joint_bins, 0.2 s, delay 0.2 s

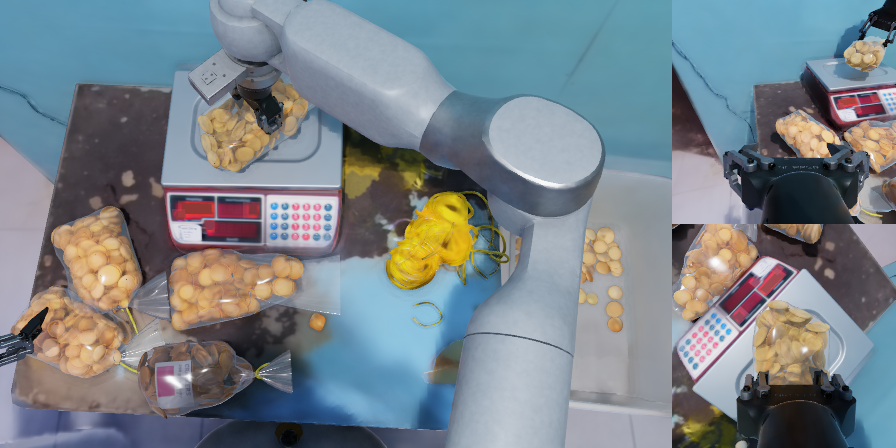R joints 22 77 -66 67 3 -9 -73, 592 15 166, 13 14 -98, 73 66 19, 56. L joints 128 -72 -75 -136 -29 32 30, 305 346 158, 80 -20 -57, -24 -97 0, 102. Camera 114 -116 992, 34 0 -94, 0 -100 0

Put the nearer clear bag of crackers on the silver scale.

130 132 119 124 134 131 134 114 128 128 128 128 128 128 128 255
